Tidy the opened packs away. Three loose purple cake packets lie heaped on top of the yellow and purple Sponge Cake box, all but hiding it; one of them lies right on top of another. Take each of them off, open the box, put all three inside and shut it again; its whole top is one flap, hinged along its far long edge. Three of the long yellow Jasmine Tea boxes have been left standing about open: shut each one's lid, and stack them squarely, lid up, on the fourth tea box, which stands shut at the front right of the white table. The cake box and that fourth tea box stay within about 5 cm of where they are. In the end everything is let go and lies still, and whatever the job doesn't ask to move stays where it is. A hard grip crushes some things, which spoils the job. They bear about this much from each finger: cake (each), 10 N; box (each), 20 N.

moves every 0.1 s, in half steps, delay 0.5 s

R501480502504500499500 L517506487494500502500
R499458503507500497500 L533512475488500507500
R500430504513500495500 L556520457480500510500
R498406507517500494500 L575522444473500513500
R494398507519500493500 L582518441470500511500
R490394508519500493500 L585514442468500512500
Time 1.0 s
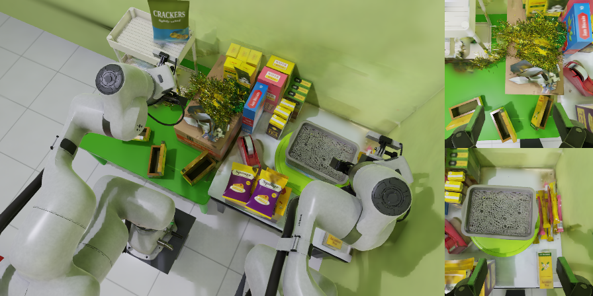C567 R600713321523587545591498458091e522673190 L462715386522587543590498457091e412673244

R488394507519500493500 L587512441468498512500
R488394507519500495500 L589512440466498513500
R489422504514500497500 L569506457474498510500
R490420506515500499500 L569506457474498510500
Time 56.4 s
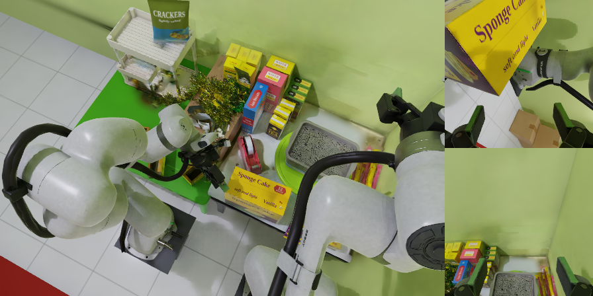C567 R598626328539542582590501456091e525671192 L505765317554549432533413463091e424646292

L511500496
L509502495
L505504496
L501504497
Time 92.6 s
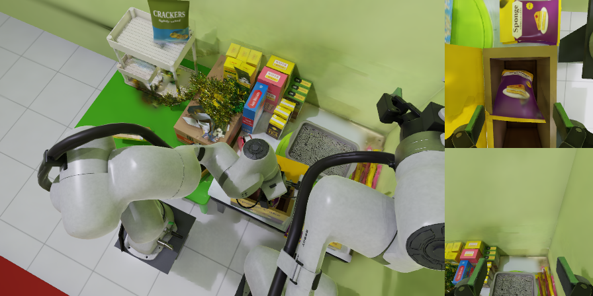C567 R598626328539542582590501456091e525671192 L550767316528596491466501406091e436645291

L542500471498442511500
L544502470497442510500
L548504469495442510500
L548504469495442510500
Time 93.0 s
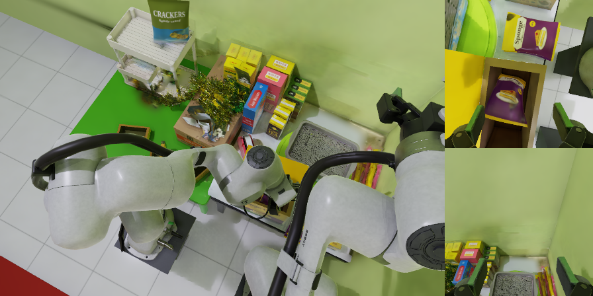C567 R598626328539542582590501456091e525671192 L553761309529596496487499401091e434646287

L550504468495442510500
L550502468495442510500
L549500466495442510500
L549500466495442510500
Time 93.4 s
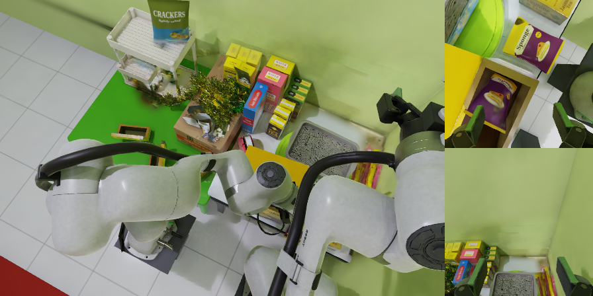C567 R598626328539542582590501456091e525671192 L557761305527596502512499401091e436646285

L552498467495440510500
L554498467495440508500
L556498466495440508500
L556500466494440507500
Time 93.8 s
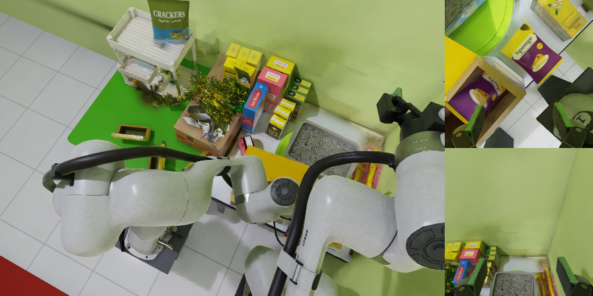C567 R598626328539542582590501456091e525671192 L563761298523597508542498409091e442646285

L557502465494440507500
L559514465494440507500
L561526464493440505500
L554548473493454505500
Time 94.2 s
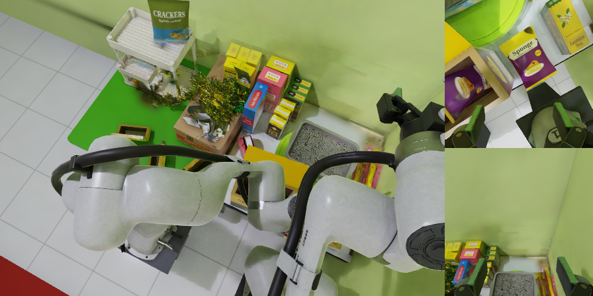C567 R598626328539542582590501456091e525671192 L567762293518598513563499422091e448647288

L543560484493466505500
L533564498495476504500
L529556504497482503500
L528542506500486500500
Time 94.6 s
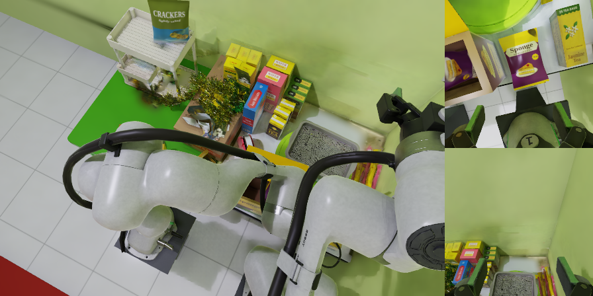C567 R598626328539542582590501456091e525671192 L572763288512598517582500442091e457648298

L529530508501490497500
L529520508501492497500
L529516508502494495500
L530514510502494495500
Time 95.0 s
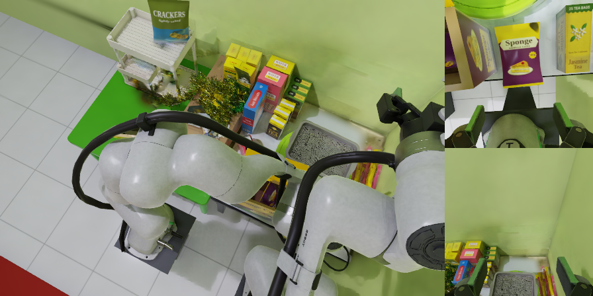C567 R598626328539542582590501456091e525671192 L574772284507599515589500455091e468652308

L529514508502494495500
L529514508502494493500
L531510508500496494500
L529506508500496494500
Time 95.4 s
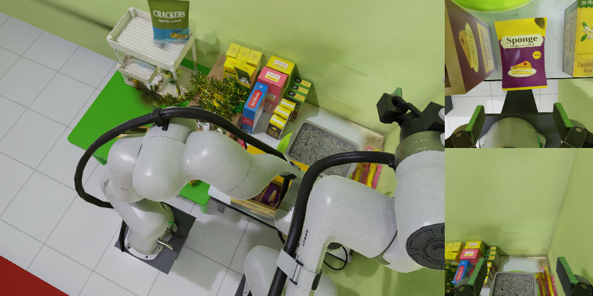C567 R598626328539542582590501456091e525671192 L574778284505599515590502457091e473655312

L529502508500496494500
L529498508502496493500
L529496508502496493500
L527496509502496495500
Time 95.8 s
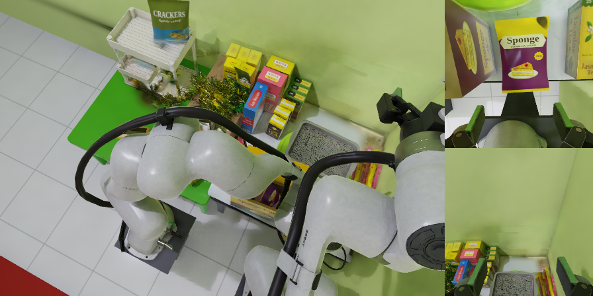C567 R598626328539542582590501456091e525671192 L574781284504599515591503458091e475656312

L524498508500496496500
L517500504
L510500503
hold
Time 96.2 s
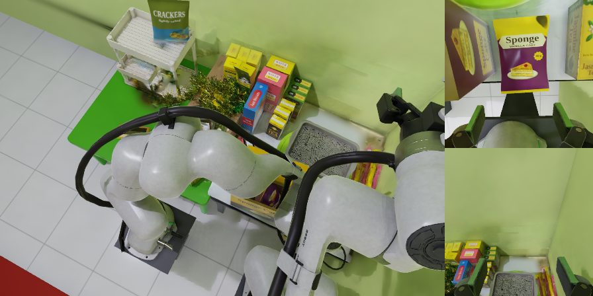C567 R598626328539542582590501456091e525671192 L575782284505599515591502458091e476656313

hold
hold
L496498501
L496498501
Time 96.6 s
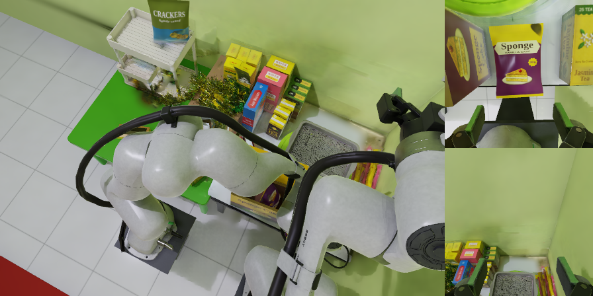C567 R598626328539542582590501456091e525671192 L577781285507599515591500459091e476657314

L496498501
L496498501
L496498501
L496498501
L496498501
L496520501
L496542501
L496564500
L494580496
L497588493
L501590491
